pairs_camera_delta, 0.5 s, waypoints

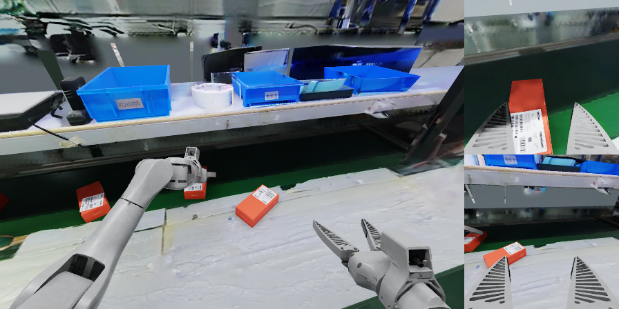R 286 186 498, -1 -25 97, 100 -3 0, 119. L -142 90 855, 4 12 99, 100 4 -5, 118. Base. Camera 657, 0 -81 -58

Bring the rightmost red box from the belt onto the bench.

R: position x=+0 y=+0 z=+0 | L: position x=-35 y=-9 z=+15 rotation rx=-0.1 ry=-5.2 rz=-3.6 grip=+2 | base forward=+0 left=+0 turn_left=+0.0
